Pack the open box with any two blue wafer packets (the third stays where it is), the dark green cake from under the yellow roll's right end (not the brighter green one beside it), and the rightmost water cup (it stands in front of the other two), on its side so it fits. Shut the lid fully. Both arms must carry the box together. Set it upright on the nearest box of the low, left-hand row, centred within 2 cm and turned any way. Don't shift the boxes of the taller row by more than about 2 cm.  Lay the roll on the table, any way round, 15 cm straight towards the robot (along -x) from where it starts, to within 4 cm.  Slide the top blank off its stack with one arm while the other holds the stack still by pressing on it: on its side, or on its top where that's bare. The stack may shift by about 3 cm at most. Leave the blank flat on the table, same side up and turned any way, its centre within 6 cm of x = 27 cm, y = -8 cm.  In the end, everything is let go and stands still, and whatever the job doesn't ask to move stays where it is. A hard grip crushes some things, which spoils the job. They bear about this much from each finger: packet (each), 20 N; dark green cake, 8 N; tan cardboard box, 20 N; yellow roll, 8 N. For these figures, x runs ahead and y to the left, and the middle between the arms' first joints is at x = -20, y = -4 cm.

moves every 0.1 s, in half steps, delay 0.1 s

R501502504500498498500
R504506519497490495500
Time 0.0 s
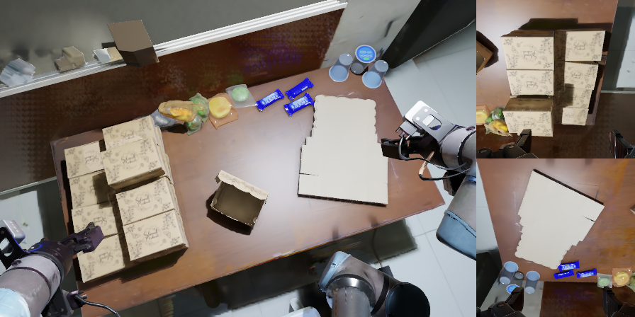C573 R591685320486587547405501470088 L416684266485588546405499469087

R506516543496476491500
R508530572492460484500
R504544604489444477500
R499566635486428470500
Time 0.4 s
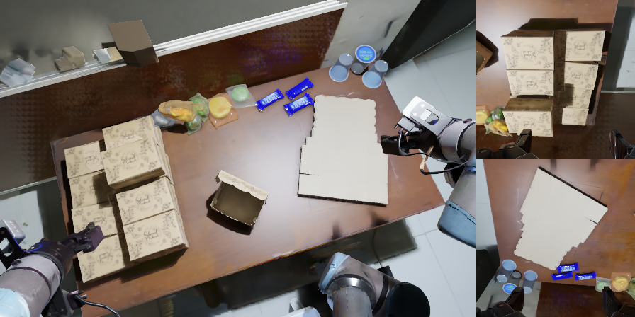C573 R591687324486589544408504462088 L416684266485588546405499469087

R487592661485412466500
R471624682484400463500
R451656698482390461500
R456630654486412470500
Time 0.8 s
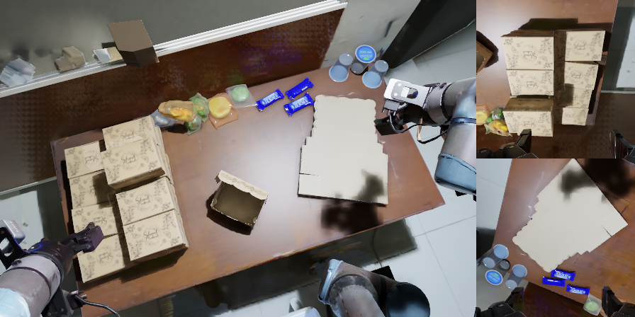C573 R590697342485593533427512433088 L416684266485588546405499469087

R438654658486408470500
R418682655486402470500
R430648621489422477500
R411680625488412474500
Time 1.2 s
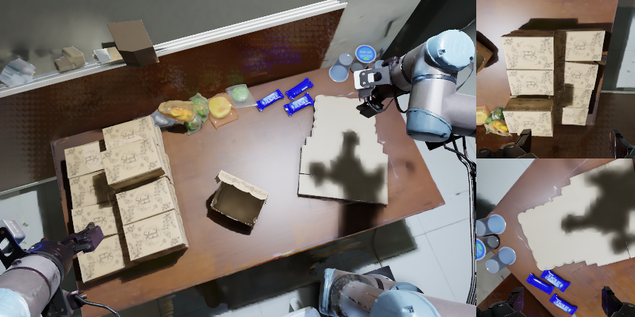C573 R583715361486597521460514409088 L416684266485588546405499469087

R394704619486408474500
R413666590489426479500
R397690587487420478500
R392702575486418480500
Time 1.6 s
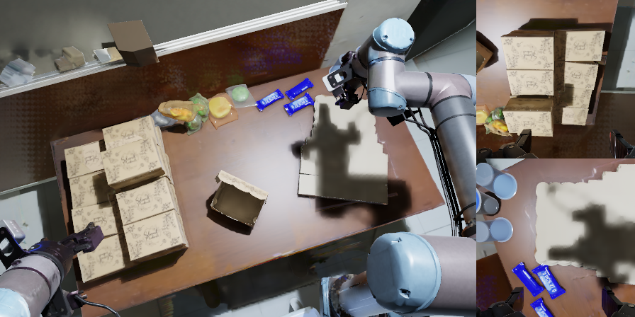C573 R572737375490599511496511401088 L416684266485588546405499469087

R384716567486416480500
R407672548489434485500
R414660535491440486500
R427636524493450488500
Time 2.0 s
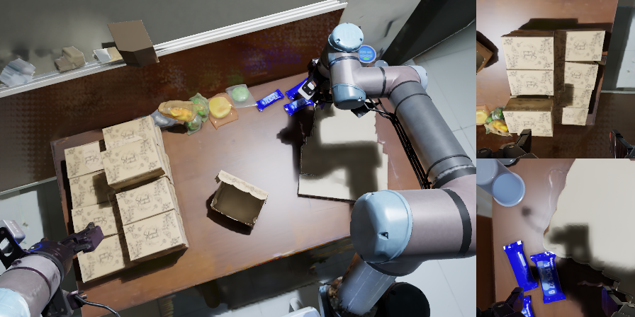C573 R560760383496600504528505404088 L416684266485588546405499469087

R441608517494460490500
R458576511496472493500
R476546507497484497500
R486526505499492498500
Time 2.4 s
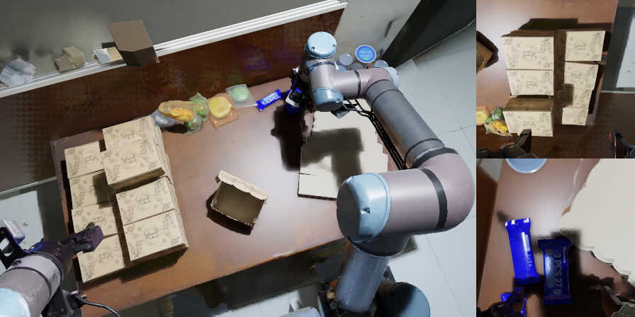C573 R553774385499600500544501410088 L416684266485588546405499469087

R493512504
R497506503
R499502504
hold
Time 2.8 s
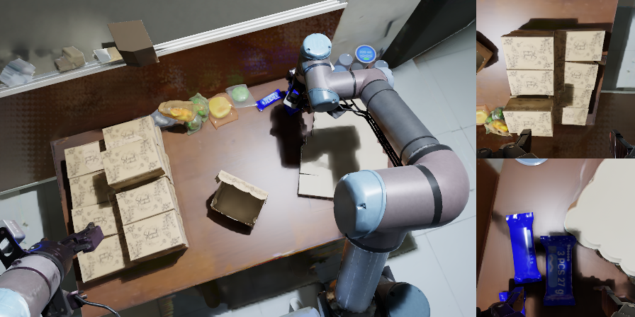C573 R551776386500600500547500412088 L416684266485588546405499469087

hold
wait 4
R497508497500500500463
R495516497500500500463
R493524496500498500463
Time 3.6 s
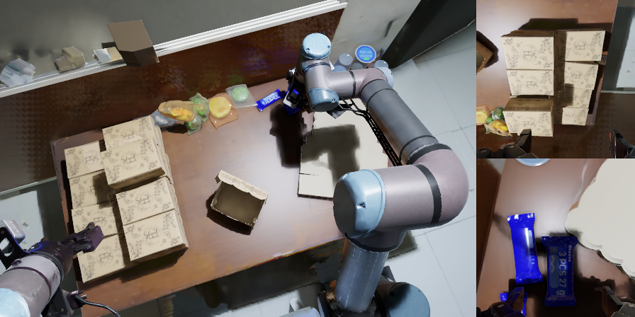C573 R551776386500600500547500412088 L416684266485588546405499469087

R493530494
R493530494500498500472
R493528494500500500486
R493526494
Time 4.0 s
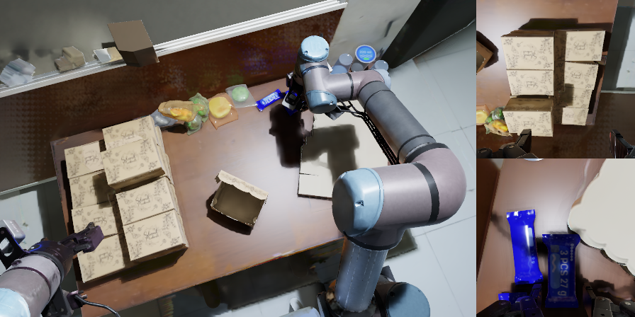C573 R551779386500600500547500412050 L416684266485588546405499469087

R493524494
R495522495
R497520495
R497518497
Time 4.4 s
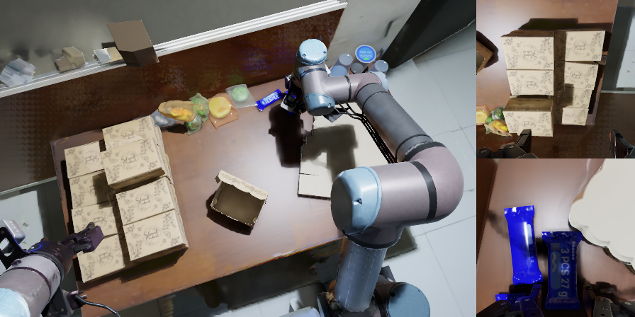C573 R550781386500600501547501412051 L416684266485588546405499469087

R499518498
R499516498
R499516496
R499514496
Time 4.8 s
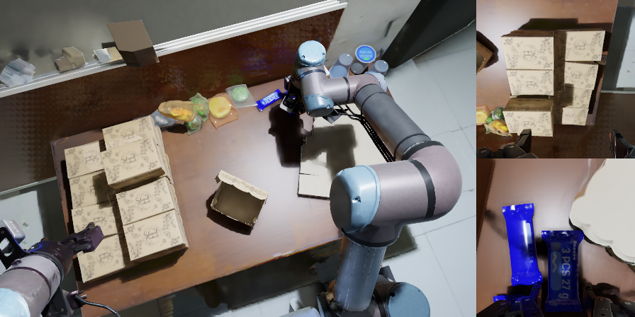C573 R550783386500600501547501412051 L416684266485588546405499469087

R499514496
R499512496
R499512496
R499512496
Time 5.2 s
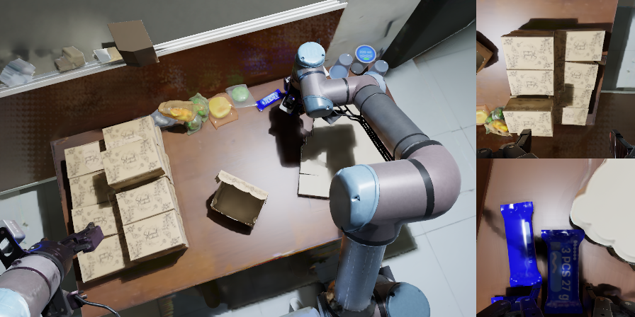C573 R549784386500600501547501412051 L416684266485588546405499469087

R499512496
R499512498
R499512498
R499512498
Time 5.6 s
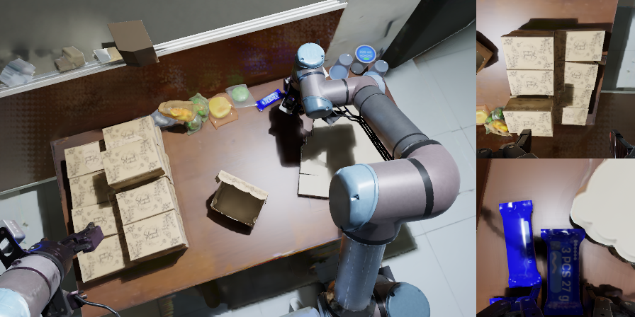C573 R549785386500600501547501412051 L416684266485588546405499469087

R499512496
R499510496
R499508496
R499506496
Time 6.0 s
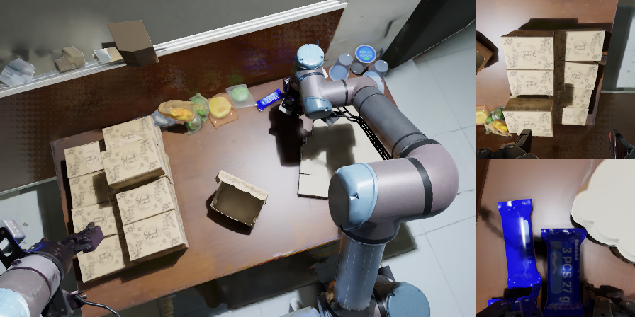C573 R549786386500600501547501412051 L416684266485588546405499469087

R501504496
R500504498
hold
hold
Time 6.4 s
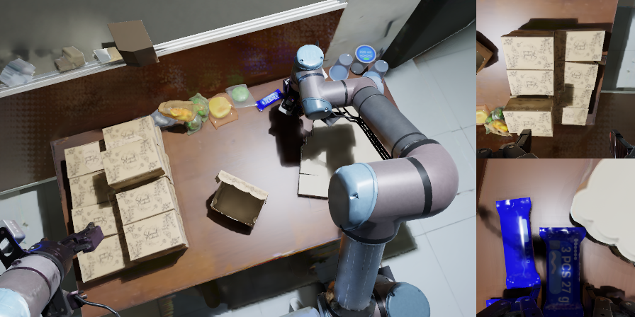C573 R549787385500600500547500412051 L416684266485588546405499469087

hold
hold
hold
R500498500500498500480
R500498500500498500480
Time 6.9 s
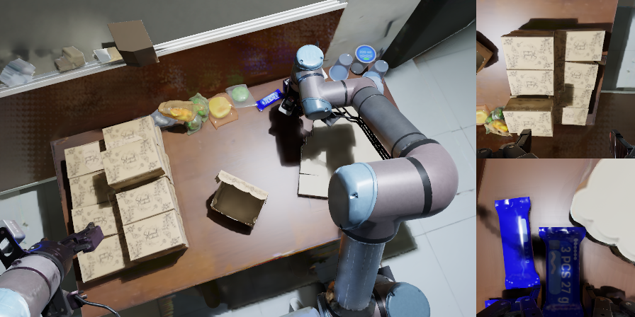C573 R549787385500600500547500412051 L416684266485588546405499469087

R500498500500498500480
hold
R500498500500500500488
hold
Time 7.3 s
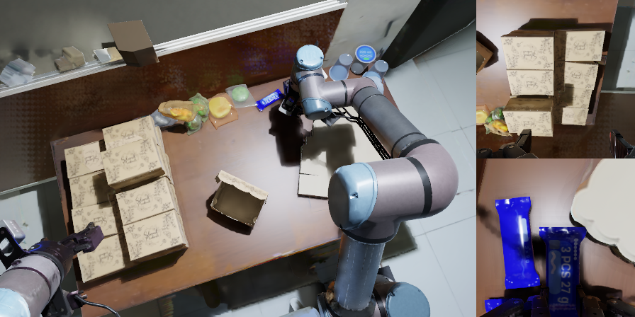C573 R549787385500600500548500412031 L416684266485588546405499469087

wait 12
R501464488
R504426476
R503392462
R503372451
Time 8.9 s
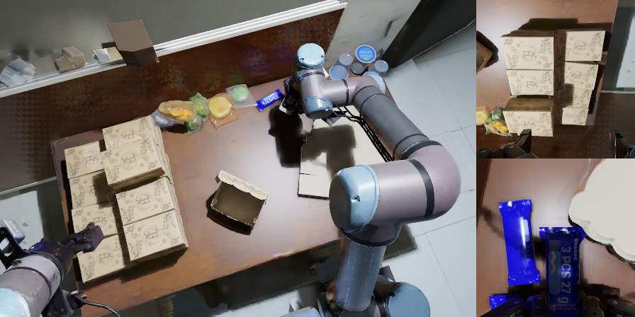C573 R549783384500600501547501412031 L416684266485588546405499469087

R500360447
R499354444
R497352442
R497350442
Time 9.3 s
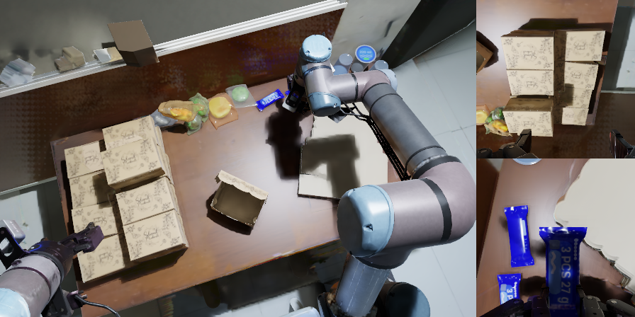C573 R549766379500600501548500412031 L416684266485588546405499469087

R497348444
R497348444
R498384456
R497422469
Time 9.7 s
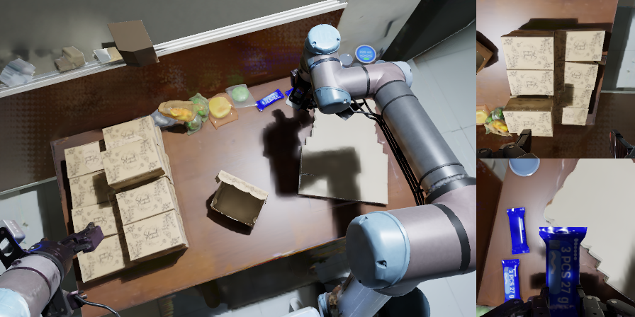C573 R549748372500600500548500412031 L416684266485588546405499469087

R498456481
R498478489
R499490496
R499496498
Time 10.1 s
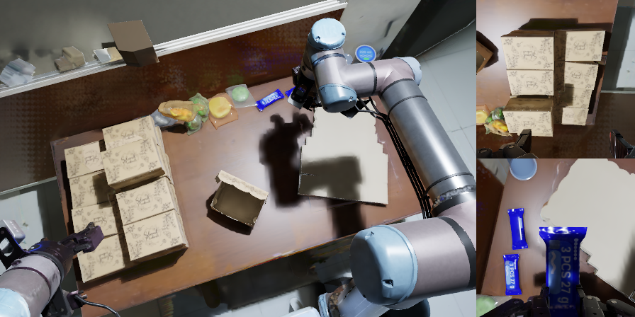C573 R549741370500600500548500412031 L416684266485588546405499469087

hold
hold
hold
hold
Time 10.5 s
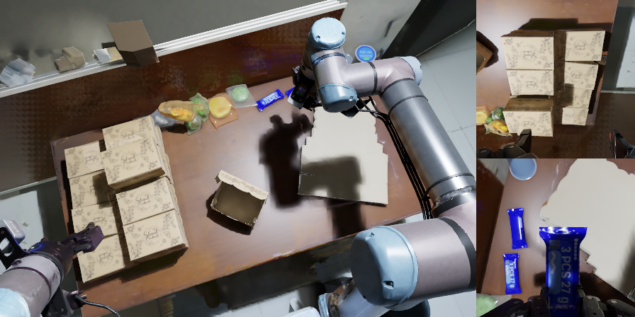C573 R549740369500600500548500412031 L416684266485588546405499469087

R486500490500496500500
R448498461500488500500
R395492416500476498500
R338488357501462494500
R295484296504450493500
R332486325503458495500
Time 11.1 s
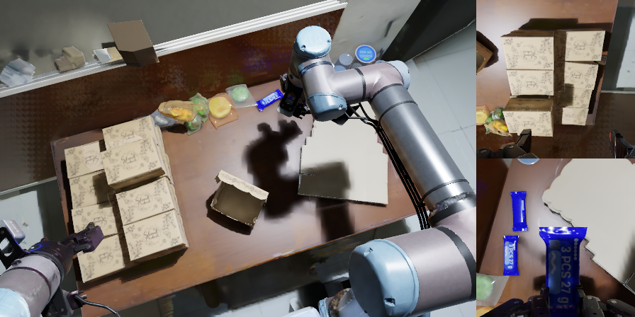C573 R538739361501600501555500416031 L416684266485588546405499469087

R320486285506450493500
R374490337505464495500
R361490295505456495500
R362490258505448495500
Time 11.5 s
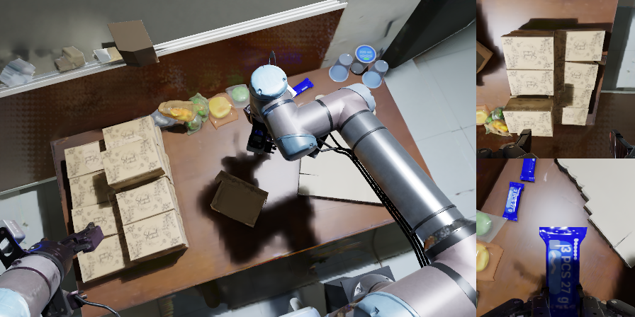C573 R516737338503600503570500428031 L416684266485588546405499469087

R391494298505458495500
R397494274505454495500
R415496277507454496500
R430498284507456497500
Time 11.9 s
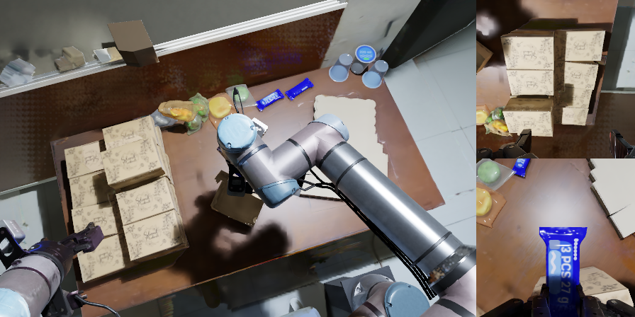C573 R502736312504600506582500443031 L416684266485588546405499469087

R450498322505464497500
R469500378502474499500
R484502426502484499500
R493502461500492500500
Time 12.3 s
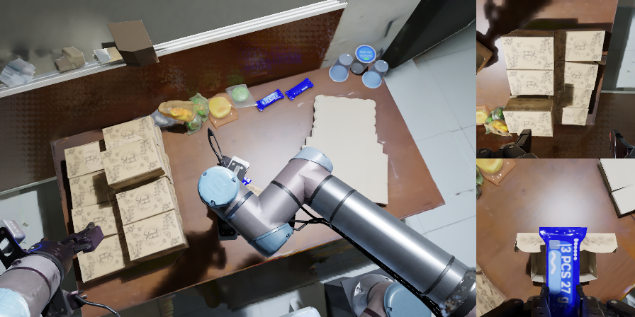C573 R494736290504600509590500456031 L416684266485588546405499469087

R498502481
R500502492
R501502496
hold
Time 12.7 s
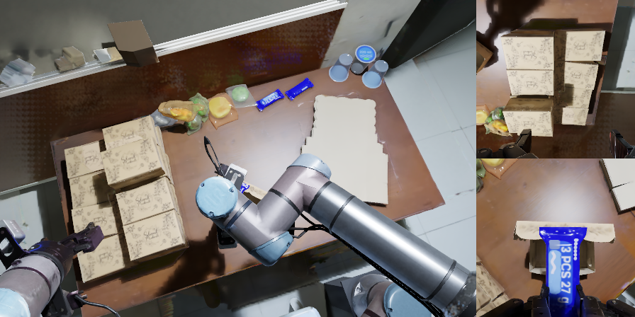C573 R494736287504599509591500459031 L416684266485588546405499469087

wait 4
R499512498502502499500
R497522495505502497500
R496534493507502496500
R494542490509502496500
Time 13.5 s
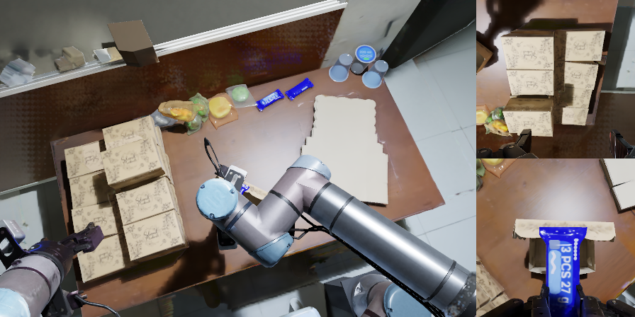C573 R494737286504599510591500459031 L416684266485588546405499469087

R495548488510502494500
R495548488509502496500
R496540489507502496500
R499540496507502497500
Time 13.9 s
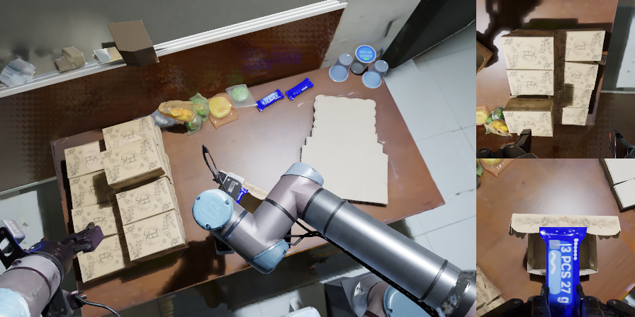C573 R493742285506599513591500458031 L416684266485588546405499469087

R502542500
R503544505
R504548507503502497500
R506550510
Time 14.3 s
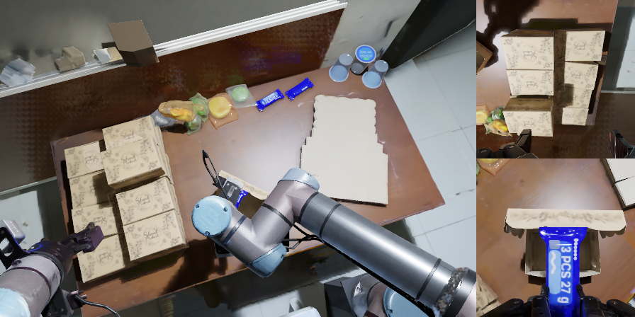C573 R493746284507599515590501457031 L416684266485588546405499469087

R505548512
R507548512
R509546514
R508546516
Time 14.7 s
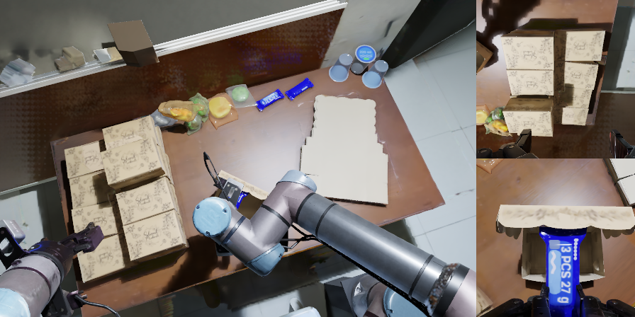C573 R494752286508598516590500457031 L416684266485588546405499469087

R510548519
R510548519
R510548519
R508540516
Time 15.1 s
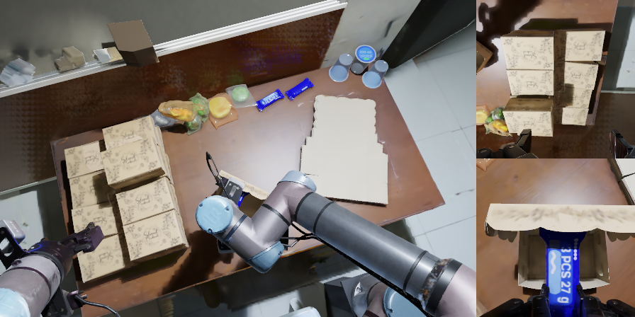C573 R495757288508598516590500457031 L416684266485588546405499469087

R507540514
R507542514
R507544514
R507548514
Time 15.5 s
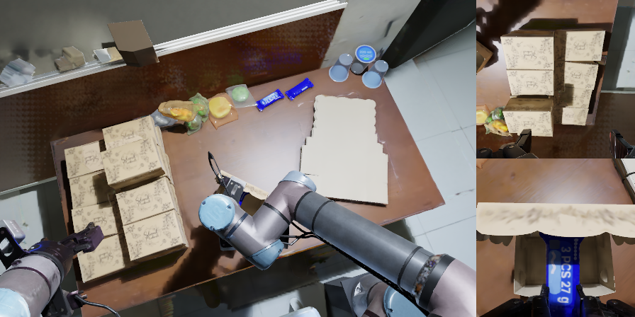C573 R495762289508598516590500457031 L416684266485588546405499469087

R507548514
R507546514500500502500
R507542512
R506540510
